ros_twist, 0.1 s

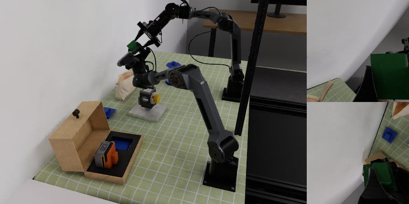R 462 -97 308, 57 58 -58, -68 -7 -73, 37. L 470 -70 304, 49 -75 45, -73 -8 67, 48. Camera 0 1059 745, 27 -81 -52, -95 -32 0

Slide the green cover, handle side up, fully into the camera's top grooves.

right_twist: {linear: {x: 0.016, y: 0.016, z: -0.020}, angular: {x: 0.00, y: 0.00, z: 0.00}}
right_gripper: {position: 0.038}
left_twist: {linear: {x: 0.000, y: 0.000, z: 0.000}, angular: {x: 0.00, y: 0.00, z: 0.00}}
left_gripper: {position: 0.003}
